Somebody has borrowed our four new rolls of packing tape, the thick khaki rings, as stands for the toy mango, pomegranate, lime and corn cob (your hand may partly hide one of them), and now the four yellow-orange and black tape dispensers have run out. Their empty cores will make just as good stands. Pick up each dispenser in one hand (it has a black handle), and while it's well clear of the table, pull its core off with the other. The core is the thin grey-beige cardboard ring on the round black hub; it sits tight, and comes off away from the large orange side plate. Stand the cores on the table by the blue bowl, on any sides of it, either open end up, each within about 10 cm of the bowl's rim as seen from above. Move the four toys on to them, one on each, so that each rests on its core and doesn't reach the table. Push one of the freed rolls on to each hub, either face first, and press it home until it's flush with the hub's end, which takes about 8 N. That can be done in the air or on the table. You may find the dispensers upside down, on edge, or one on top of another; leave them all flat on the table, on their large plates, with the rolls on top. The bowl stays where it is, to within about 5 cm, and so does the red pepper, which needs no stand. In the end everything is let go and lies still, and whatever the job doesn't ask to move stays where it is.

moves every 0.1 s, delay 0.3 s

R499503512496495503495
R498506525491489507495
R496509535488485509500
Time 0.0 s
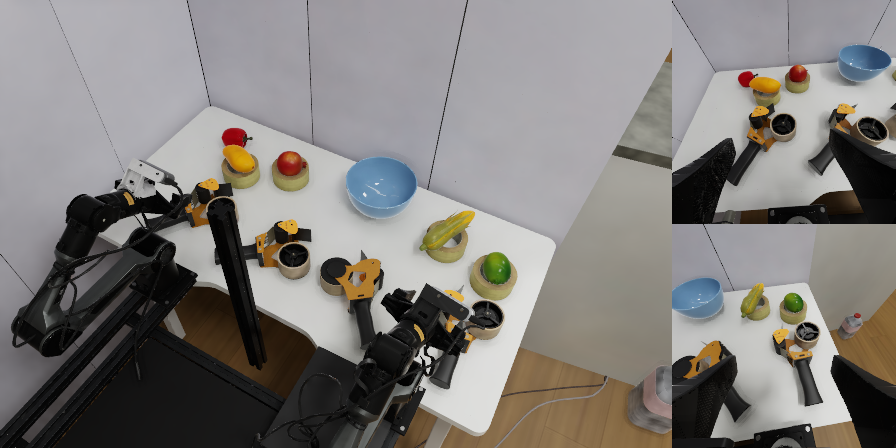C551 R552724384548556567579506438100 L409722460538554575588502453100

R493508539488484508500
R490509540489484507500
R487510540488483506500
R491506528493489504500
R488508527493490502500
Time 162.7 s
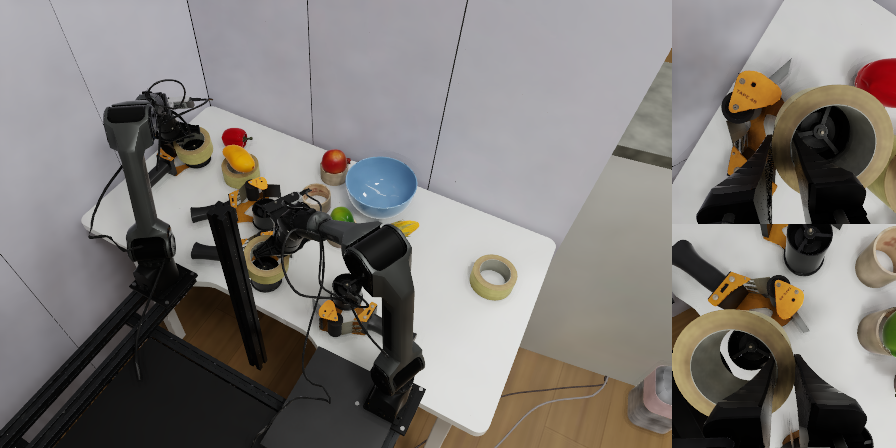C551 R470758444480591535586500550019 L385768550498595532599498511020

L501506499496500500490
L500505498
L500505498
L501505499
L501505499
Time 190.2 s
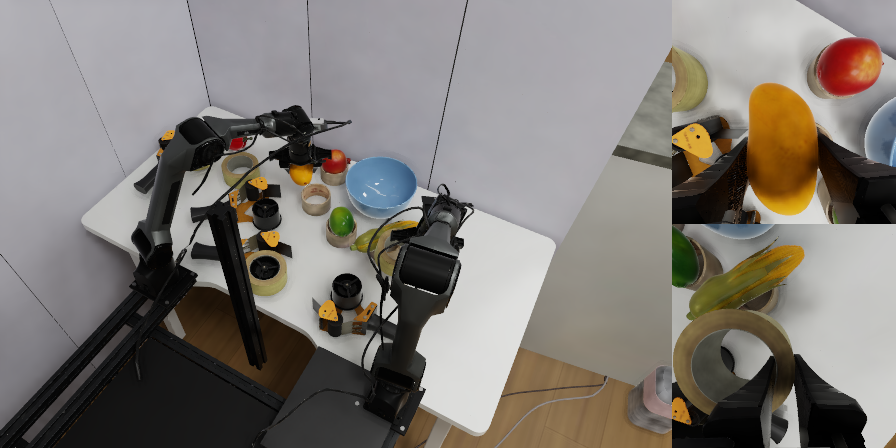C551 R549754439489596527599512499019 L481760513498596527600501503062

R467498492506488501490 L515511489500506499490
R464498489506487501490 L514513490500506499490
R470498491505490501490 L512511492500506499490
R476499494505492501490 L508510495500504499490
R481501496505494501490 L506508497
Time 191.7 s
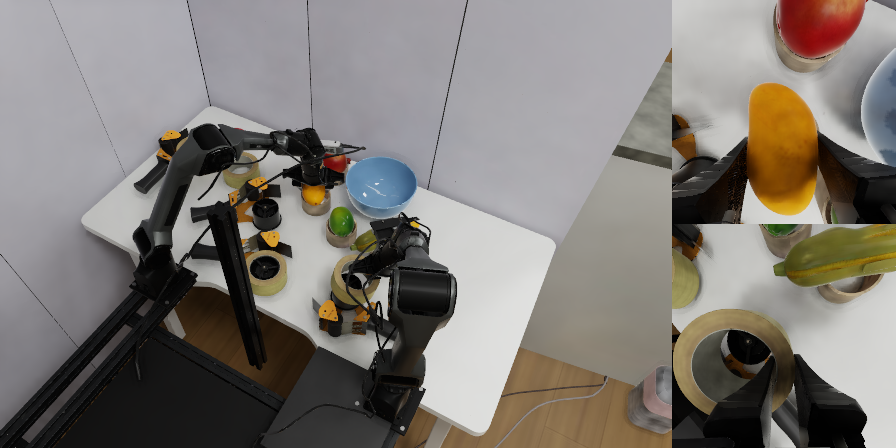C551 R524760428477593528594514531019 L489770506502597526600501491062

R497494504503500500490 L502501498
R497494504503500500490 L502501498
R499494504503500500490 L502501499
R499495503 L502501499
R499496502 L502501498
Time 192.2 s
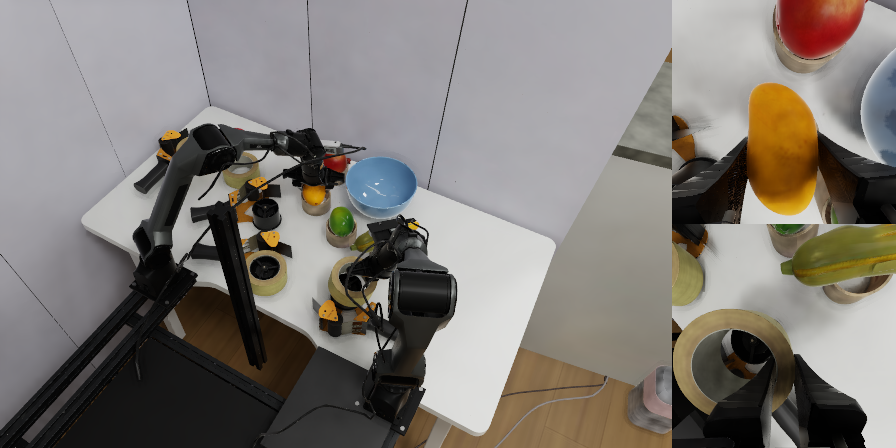C551 R523760428476593528594514532019 L490770506502596526600501491062

R499497502 L502501498
R499499501 L501501499
hold
hold
hold
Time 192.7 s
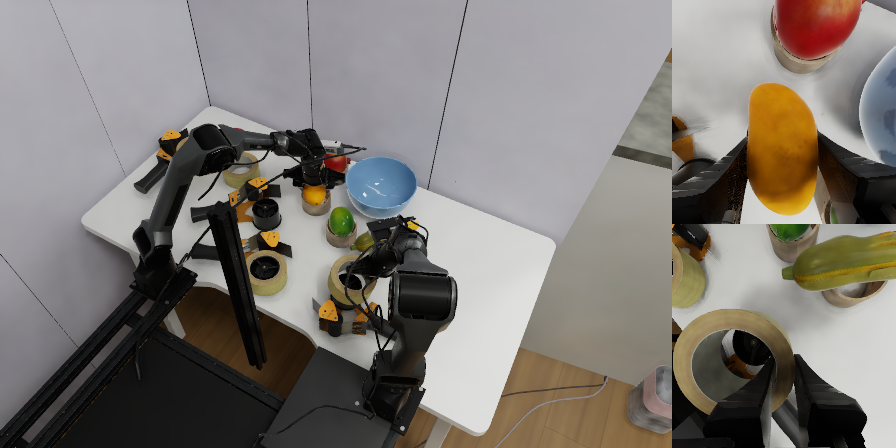C551 R523759428476592530594513533019 L490770506502596527600500490062

hold
R499509501500500501490
R499518502499500502490
R499518501
R500520499
R501520498
R502516497
R501514497
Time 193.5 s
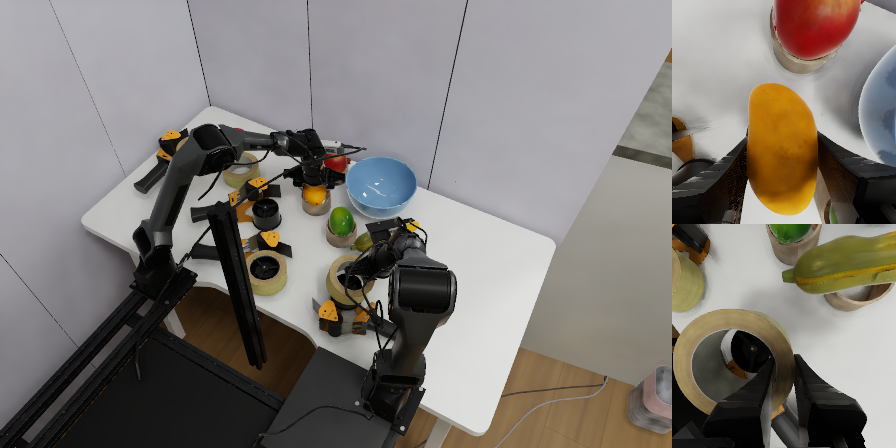C551 R522763430475592531593515532019 L490770506503596527600500490062

R500514497
R500512497
R498511498497500499490
R496509498497499499490
R495509499495499495490
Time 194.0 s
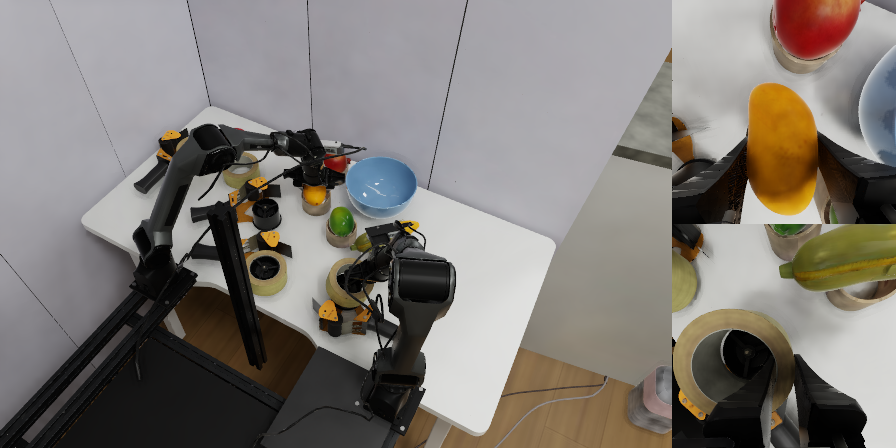C551 R522767430475591532594515532019 L490770506503596527600500490062

R495508500493499492490
R495507501489500488490
R496506501487500484490
R498505500490501488490
R501505498494501493490
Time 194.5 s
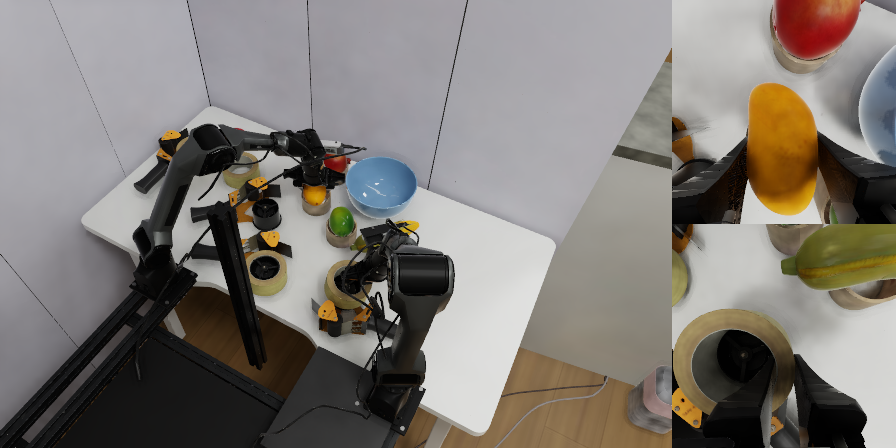C551 R521769431482595527594509532019 L490770506503596527600500490062

R502505497496500497490
R502505498497499498490
R502505498497499498490
R502505497497499498490
R502505497
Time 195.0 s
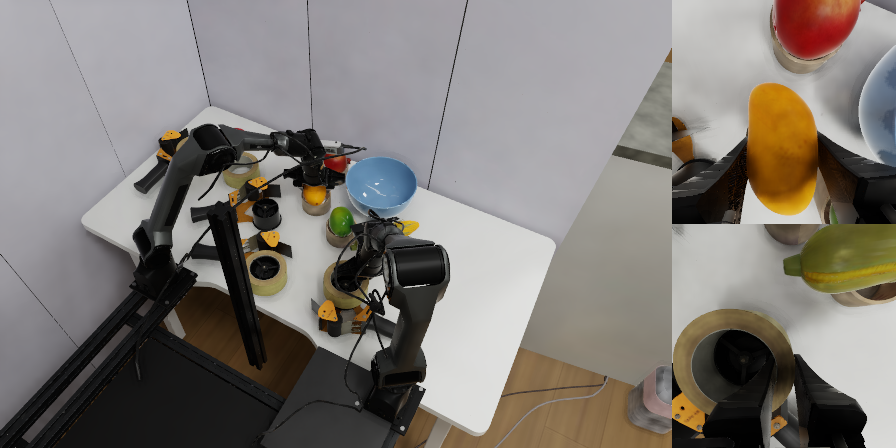C551 R520769432491597520595503530019 L490770506503596527600500490062

R502504497
R502504498
R502503497
R501502497
R501502498
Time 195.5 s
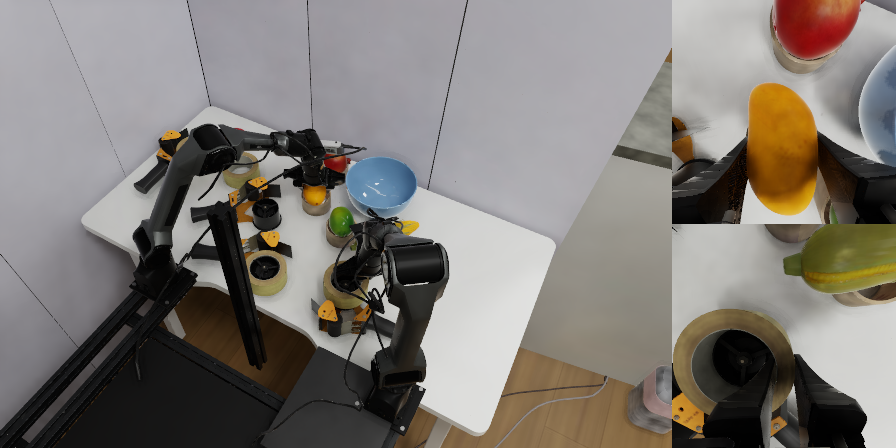C551 R520769432492598519595502530019 L490770506503596527600500490062

R501502498
R501501498
R501501498
R501501498
R501501498
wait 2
R499497498500500500540
R498494498500500500540
R493485498500500500540
R486476500501501501540
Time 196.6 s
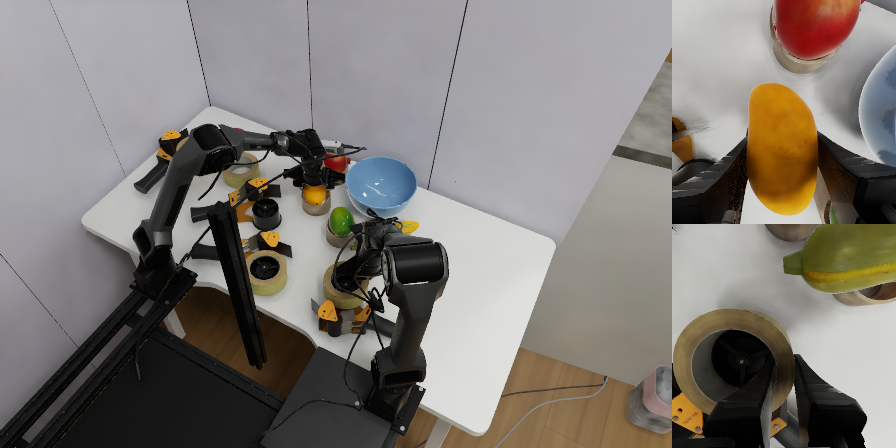C551 R520770432492598519595502531027 L490770506503596527600500490062

R481469503502501502527
R479467506504502502512
R477474505504502502500
R476482505504502502500
R479488504503502503500
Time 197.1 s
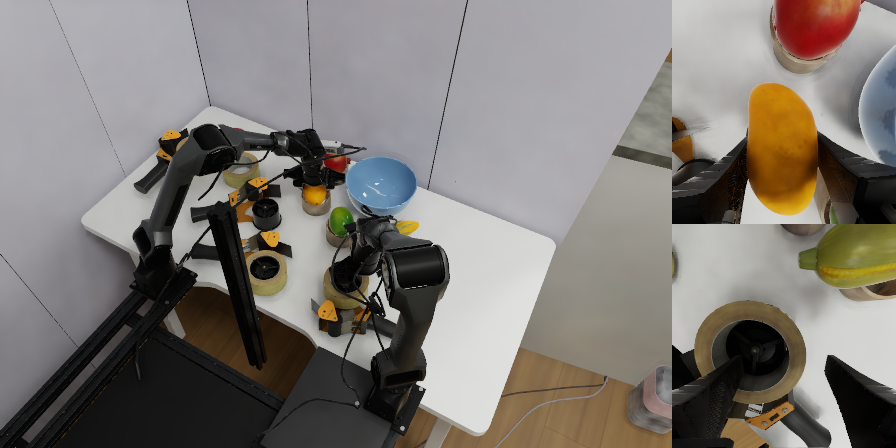C551 R516765429494599514595501532089 L490770506503596527599500490062

R482492505503502503500
R488496505503501503500
R492499505503501502500
R494502505503501502500
R495504505503502502500
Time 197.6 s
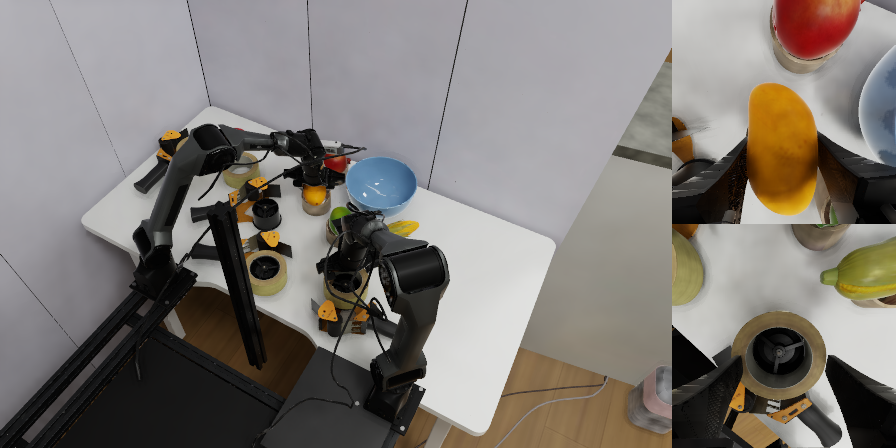C551 R510762429494599515595501532089 L490770506503596527599500490062

R496508502503502503500
R496510501503501503500
R496512502504501503500
R496513502503502502500
R497509502502502502500
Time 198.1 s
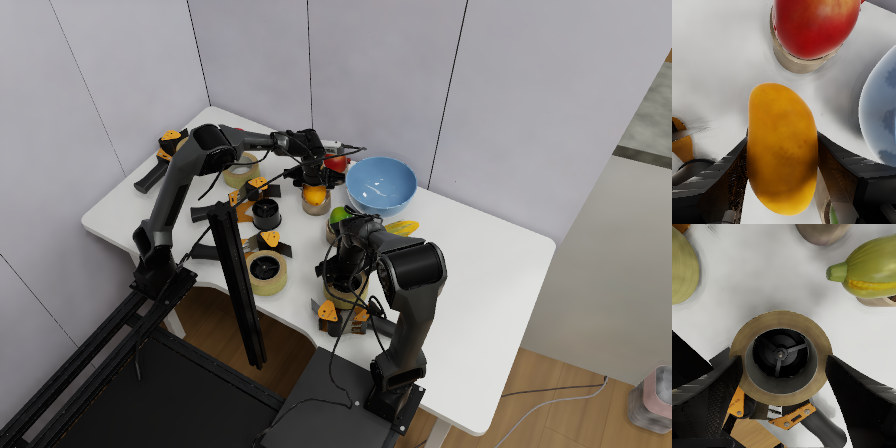C551 R510766429494599515595501532089 L490770506503596527599500490062

R497507503502501502500
R497506502502501502500
R497507502502502502500
R497505502502502502500
R497505502502502502500
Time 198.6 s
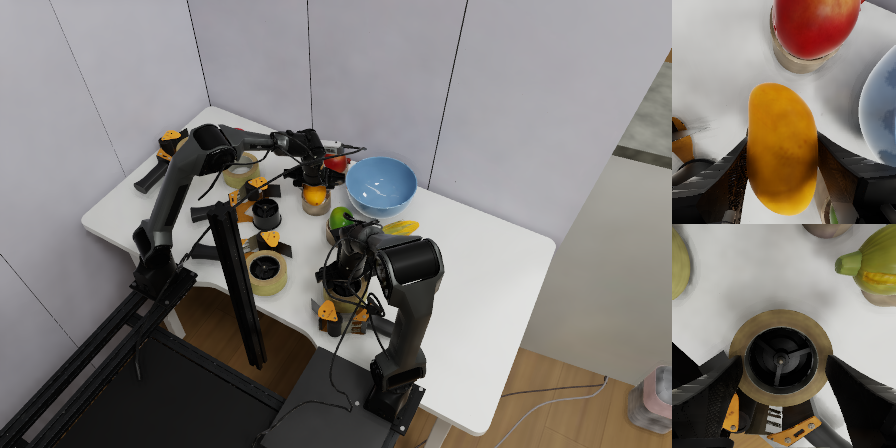C551 R510770428494598516595501532089 L490770506503596527599500490062

R497506501502502502500
R498508499501502502500
R498507498
R499507497
R499507496
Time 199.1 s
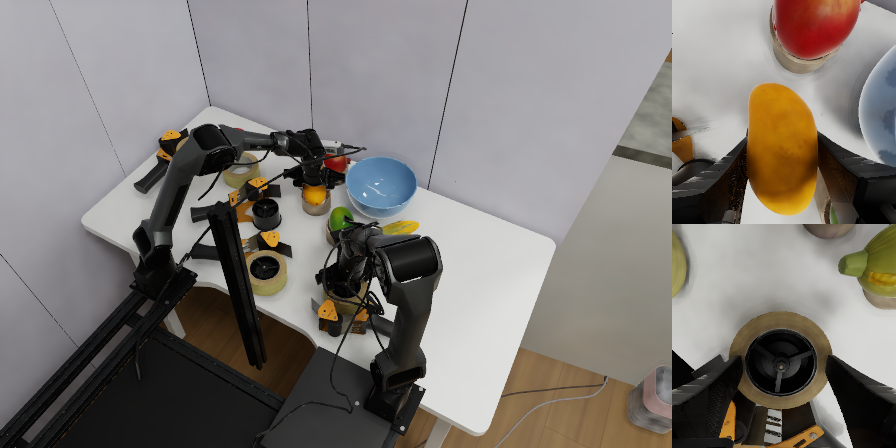C551 R509772429493598519595500533089 L490770506503596527599500490062

R499507496
R498507496
R498507496
R498507496
R499507496
R499507496
R499507496
R499507496
R499507496
R498507496
R498507496 L500500500500500500527
R499507496 L500499500500500500527
R499507496 L500499500500500500520
R499507496 L501495500
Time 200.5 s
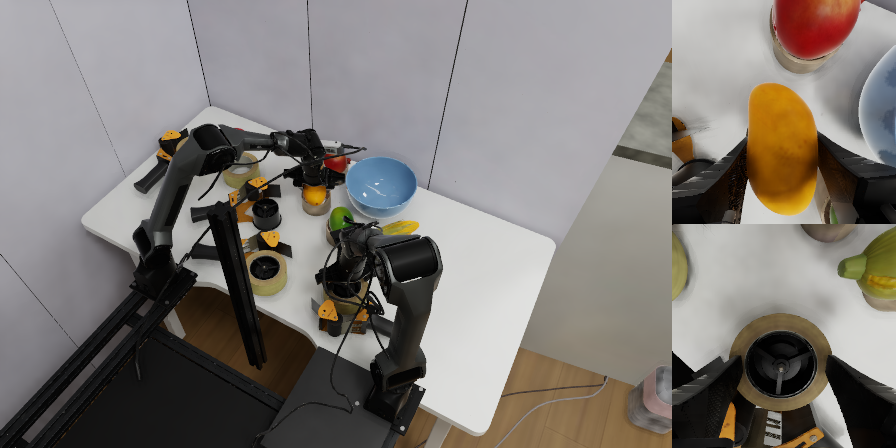C551 R509772429493598519594500533089 L490771506502596527599500490068

R498507496 L501494501
R498507496 L501495501
R499507496 L501495501
R500488500500503502500 L501478501
R502469503500504502500 L500463500
R512458505501508502500 L499450501502501497500
R520450510504512503500 L499444502504502495500
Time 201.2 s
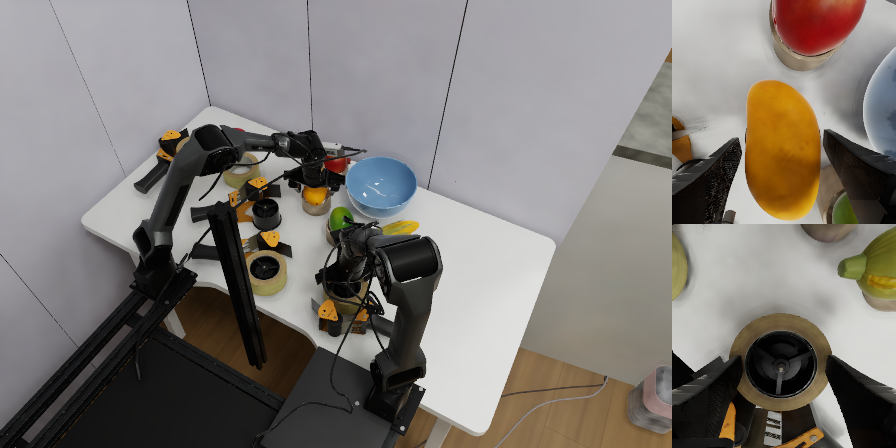C551 R509772429493598519594500533089 L490771506502596526599501490087

R531454510507516504500 L494452508504502494500
R537459509509518504500 L488461514503502494500
R538465505509518504500 L478479522501501497500
R536467502509518504500 L470493529
R525474502508513503500 L473501524
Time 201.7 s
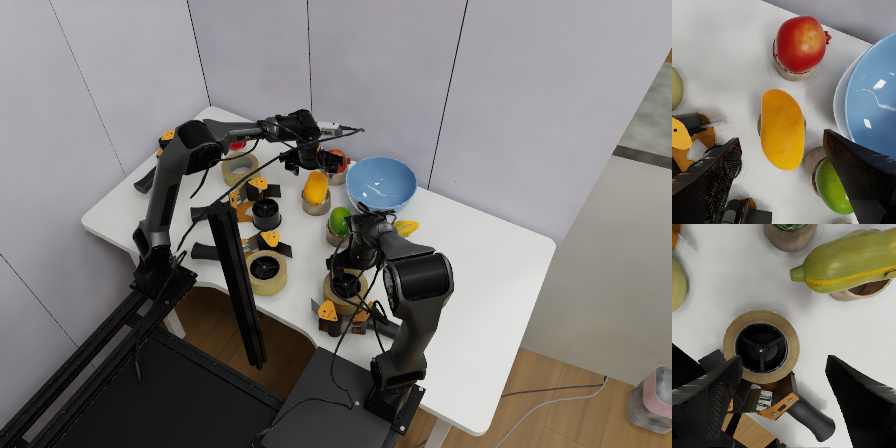C551 R520758430497598521598499519089 L489751507508595529599495488087

R520478500507511503500 L473507523499500502500
R519479499507511503500 L473510524
R521479498507511503500 L471511526499501501500
R519480496507511503500 L468512527499500501500
R518481495507510502500 L466512527499500502500
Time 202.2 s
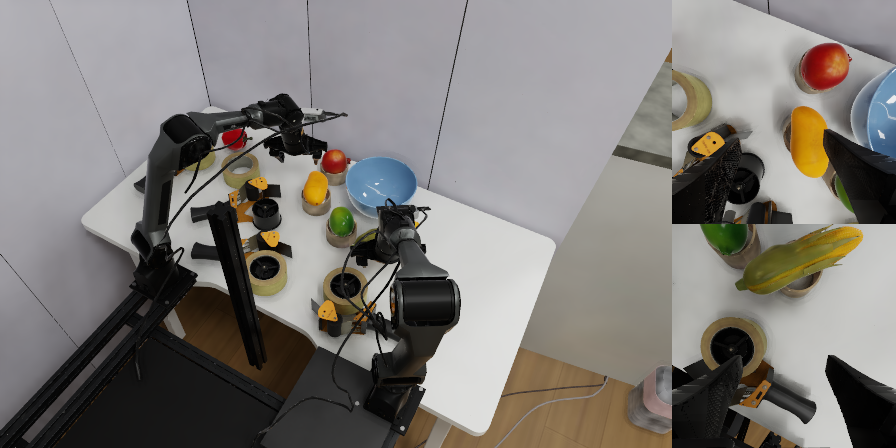C551 R533750430501596528600499500089 L477751516506596527599497488087

R517482495506510502500 L466514525498500502500
R515484495506509502500 L465515523
R513485495506508502500 L464516521498500501500
R511486496506507502500 L466517519498499501500
R506488497505505502500 L477512515
